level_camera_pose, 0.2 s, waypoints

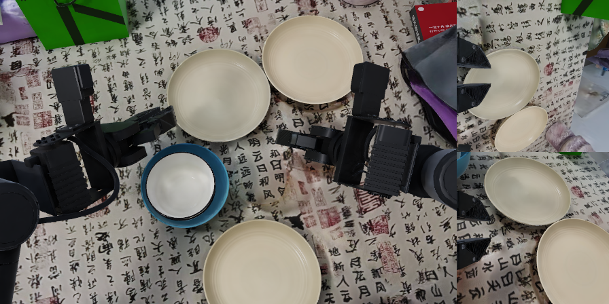R 110 808 315, -41 81 42, 88 47 -3, 24. L -108 753 336, 42 65 63, 88 -45 -12, 23. Camera 872, 0 94 34, 100 0 0
R528702329459581542588547497024 L473688334542565563588455488023

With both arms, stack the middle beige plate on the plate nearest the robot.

R526701333460581543588547494024 L471690340543565563588455486024
